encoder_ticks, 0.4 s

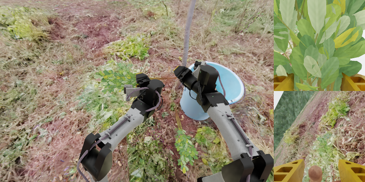R joints 3 85 89 -13 -13 48, 464 -150 423, 92 34 -16, 10 -64 -76, 42. L joints -44 98 90 -1 -61 -97, 447 63 385, 92 37 -8, 8 -1 100, 49. Camera -106 78 876, 69 -1 -72, -2 -100 0
2078,3017,3055,1896,1904,2592,42,1544,3166,3067,2033,1352,949,49

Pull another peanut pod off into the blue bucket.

2078,3011,3054,1899,1903,2593,42,1544,3166,3067,2033,1352,949,12
